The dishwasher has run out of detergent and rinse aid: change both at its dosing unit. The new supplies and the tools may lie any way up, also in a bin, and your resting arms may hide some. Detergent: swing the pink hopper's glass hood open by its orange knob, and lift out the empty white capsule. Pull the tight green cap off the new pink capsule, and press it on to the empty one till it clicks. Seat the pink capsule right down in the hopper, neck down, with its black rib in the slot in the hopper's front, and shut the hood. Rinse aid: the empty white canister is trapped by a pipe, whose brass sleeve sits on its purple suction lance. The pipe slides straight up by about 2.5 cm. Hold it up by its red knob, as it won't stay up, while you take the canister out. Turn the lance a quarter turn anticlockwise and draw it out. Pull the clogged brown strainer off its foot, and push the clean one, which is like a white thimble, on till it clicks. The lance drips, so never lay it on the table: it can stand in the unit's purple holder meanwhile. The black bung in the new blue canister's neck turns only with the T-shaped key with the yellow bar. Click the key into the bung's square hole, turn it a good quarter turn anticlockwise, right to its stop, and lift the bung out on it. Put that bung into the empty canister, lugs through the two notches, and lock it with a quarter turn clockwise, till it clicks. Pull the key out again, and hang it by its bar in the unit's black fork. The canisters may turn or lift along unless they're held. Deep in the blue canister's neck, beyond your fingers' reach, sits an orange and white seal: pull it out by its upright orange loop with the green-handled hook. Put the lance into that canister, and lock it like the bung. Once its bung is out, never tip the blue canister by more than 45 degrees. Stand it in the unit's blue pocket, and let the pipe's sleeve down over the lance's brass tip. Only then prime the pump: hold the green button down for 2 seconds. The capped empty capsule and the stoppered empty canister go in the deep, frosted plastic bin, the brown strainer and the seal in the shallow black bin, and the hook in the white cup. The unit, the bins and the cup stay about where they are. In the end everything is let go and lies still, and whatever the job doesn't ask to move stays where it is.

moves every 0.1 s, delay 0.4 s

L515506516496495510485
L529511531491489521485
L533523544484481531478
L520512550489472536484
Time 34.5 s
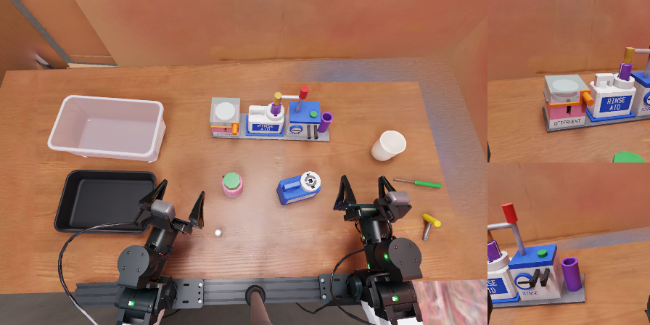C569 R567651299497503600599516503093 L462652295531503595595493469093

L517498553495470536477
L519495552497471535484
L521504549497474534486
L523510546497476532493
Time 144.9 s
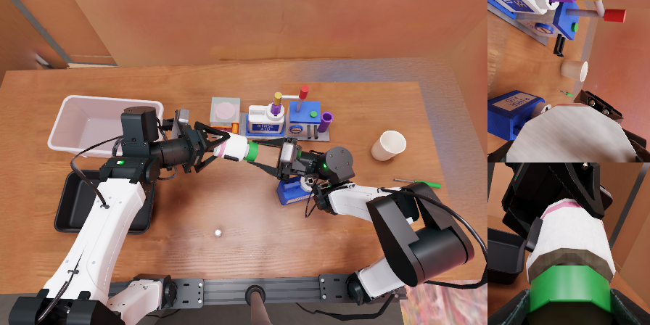C569 R500646314403490520522467592046 L486642318584541535535409521060

R504508505497501500490 L496502502
R504508505497501500490 L496502502
R503507503497501499490 L497501502
R502505503 L498500502
R502504502 L499499501
R502504502 L499499501
R502504502 L499499501
R502504502 L499499501
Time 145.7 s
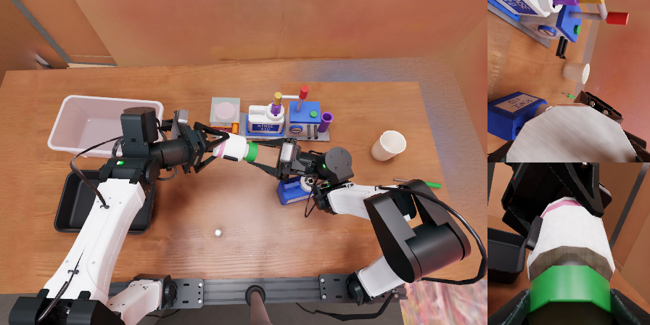C569 R500647314403490520522468592046 L485643318583542536536409522060

R502504502 L499499501
R503504502
R502504502 L499499501
R502503501
R501502501 L502498499
R501503501 L505496497500503498490
R501502501 L506495496500504497490
R502502501 L507495495500504497490
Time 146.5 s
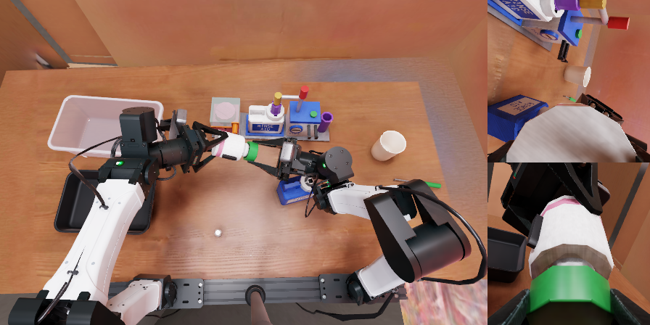C569 R501648314403491521522469592046 L484643319582543539537410523060

R502502501 L507495495500505497490
R501505503 L507495495500505497490
R501507505499502500490 L507495495501505496490
R501509506499503500490 L507494495501505496490
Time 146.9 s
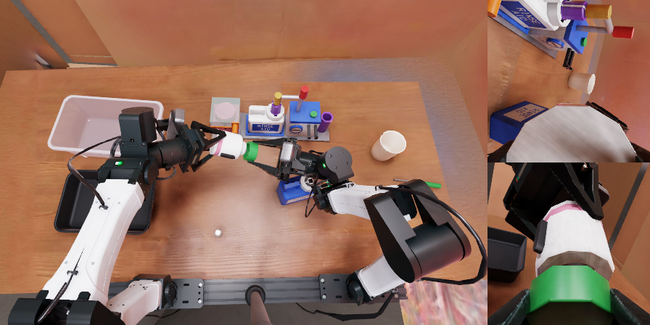C569 R501648314403491520522469592046 L483644320580545540538411524060

R502511507498504500490 L507495495500505496490
R502509507498504500490 L507495495500505496490
R502507506498504500490 L507495495500505496490
R501505505499503500490 L507495495500505496490
R500503503 L507495495500505496490
R500504503 L507494495500505496490
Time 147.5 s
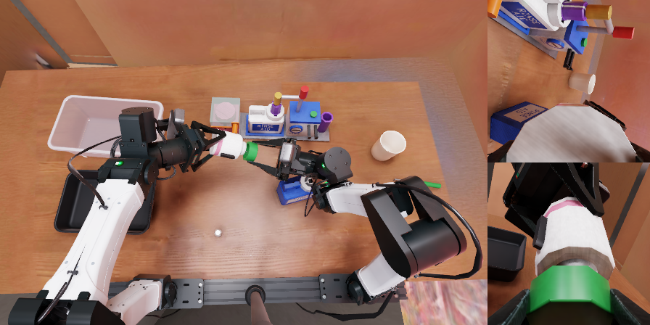C569 R500649315403490521523468592046 L483644320580545541538411523060

R500504503 L507495495500505497490
R500504503 L506495496500504497490
R500504503 L505496497500503498490
R500504503 L505496497500503497490
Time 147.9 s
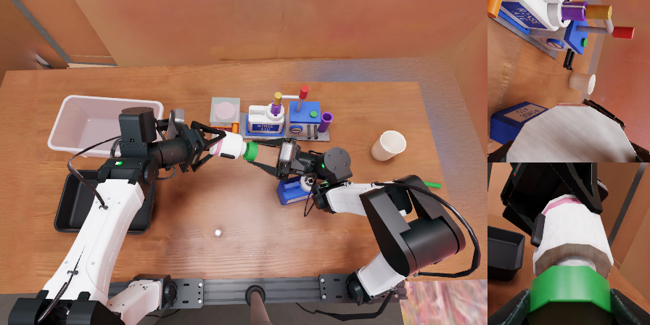C569 R500649315403490521523468592046 L483644320580545541538411523060

R501504503 L505495497500503497490
R501504502 L505496497500503498490
R500503501 L505496497500503498490
L505496497500503498490
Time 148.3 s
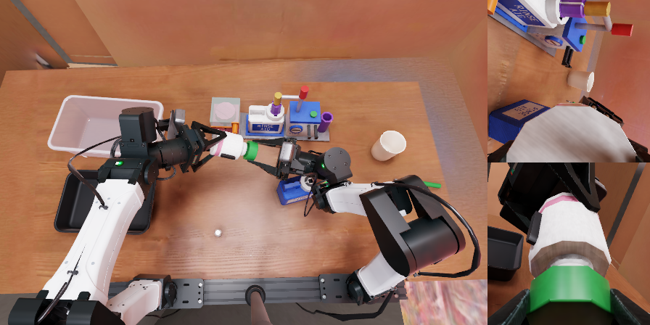C569 R501649316403490522524468592046 L483644320581544540538410523060

L505496497500503498490
L505496497500503498490
L505496497500503498490
L503496498
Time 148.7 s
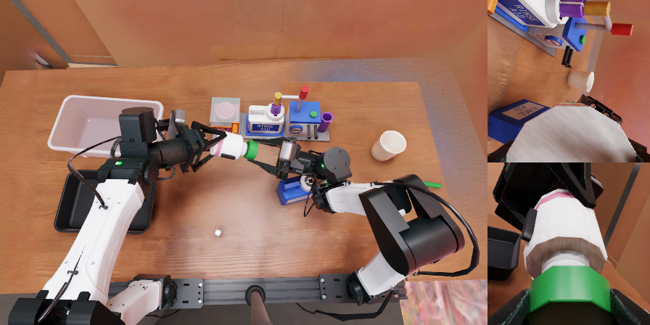C569 R501650316403490523525469592046 L483644319581544540538410523060

L502497499
L502497500
L502497501
L501497501
L501497501
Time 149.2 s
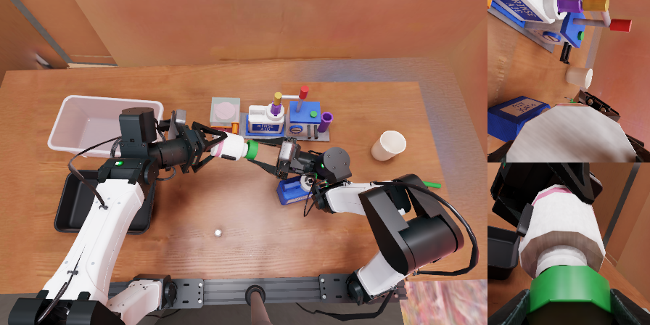C569 R501650316403490524526469592046 L484644319582543538537410523060

L501497501
L502497501
L502497501
L501497501
L501497501
L501497501
L501497501
R504497496500497500490 L501497501
R507494492501494499490 L501497501
R506494492501494499490 L501497501
R505493493501496500490 L501497501
R500495494501497500490 L501497501
R498496496 L501497502
R498496496 L500498502
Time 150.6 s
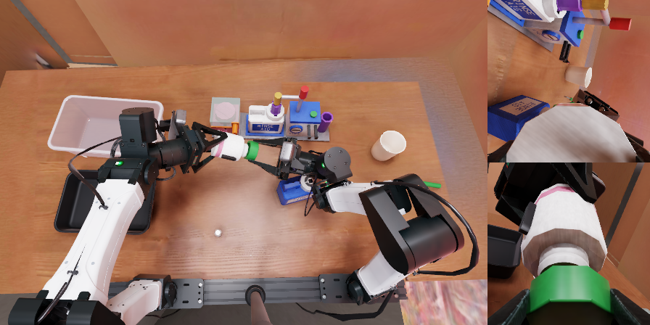C569 R501650316403491522524468592046 L484644319582543538537410523060

R499496497 L500498502
R500496497
R500496497
R499496497
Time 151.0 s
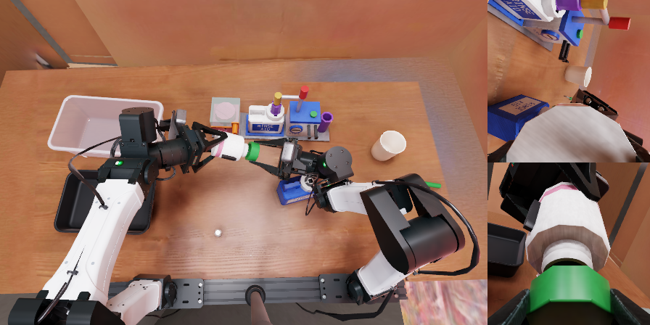C569 R502650315403491521522468592046 L484643319582543538536410523060

R499496497
R500496497
R500496497
R500496497
R499496497
R499496497
R500496497
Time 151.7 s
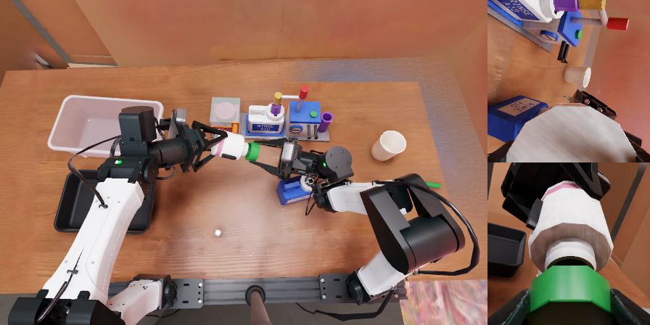C569 R502650315402491520522468592046 L484643319582542538536410522060

R500496498
R500496497
R500496497
R500496497
R500496497
R499496497
R499496497
R500496497
R500496497
R500496497
R499496497
R499496497
R500496498
R500496498
R500492497
R500488496
R500487497
R500487497
R500493498501500501490
R500497500
R500497500
R500497500
R500497500
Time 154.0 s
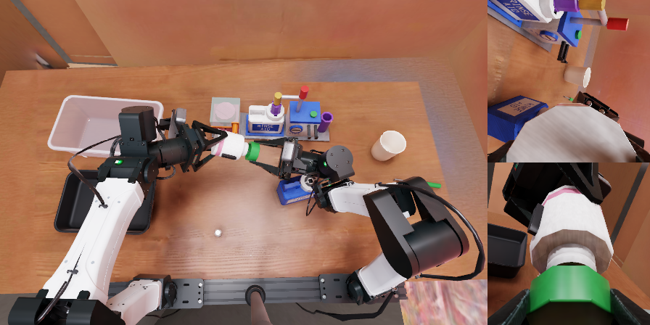C569 R502649315402492520522469593046 L484643319582542538536410522060

R500497500
R500498500
R500497500
R500498500
R500498500
R500498500
R500498500
R500498500
R500498500
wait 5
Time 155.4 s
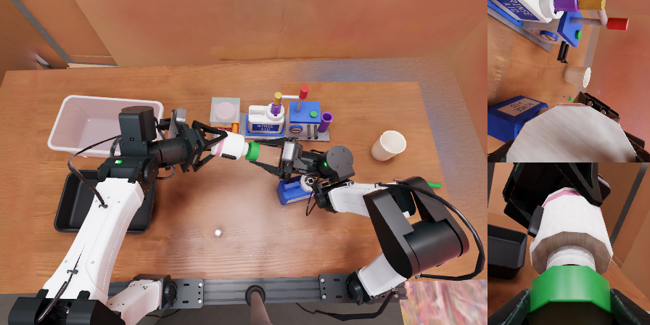C569 R502649315402491520522469592046 L484643319582542538536410522060

hold
R497494500501502500490
R494490500502503501490
R491489500502504501490
R490490501502506501490
R489491502502506502490
R489491501503506502490
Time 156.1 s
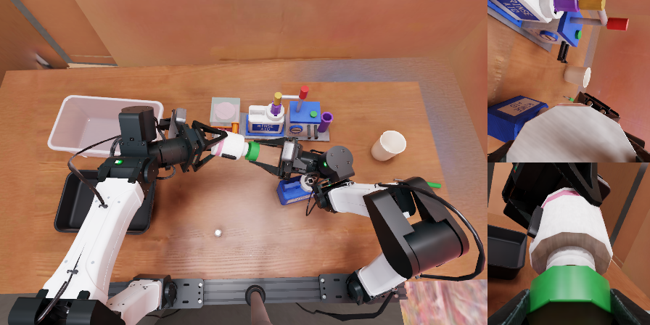C569 R501649315403491520522469593046 L484643319582542538536410522060

R489486495506501502490 L510501490497505497490
R488479488509497503490 L522502478493511494490
R488474483512494504490 L526504473491514492490
R486469481513493505490 L530506469489515491490
